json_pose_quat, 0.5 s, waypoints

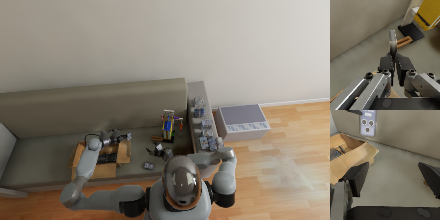R 446 163 205, 67 68 -30, 66 -73 -20, 78. L 527 347 258, 47 -63 -62, -69 -70 18, 9. Camera -102 50 1534, 56 -3 -83, -9 -100 -3
{"right": {"position": [0.446, 0.163, 0.205], "rotation": [0.286, -0.770, -0.235, -0.519], "gripper": 0.078}, "left": {"position": [0.527, 0.347, 0.258], "rotation": [0.240, 0.846, -0.307, 0.364], "gripper": 0.009}}

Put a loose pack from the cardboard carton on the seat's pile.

{"left": {"position": [0.502, 0.251, 0.220], "rotation": [0.434, 0.842, -0.107, 0.301], "gripper": 0.000}}
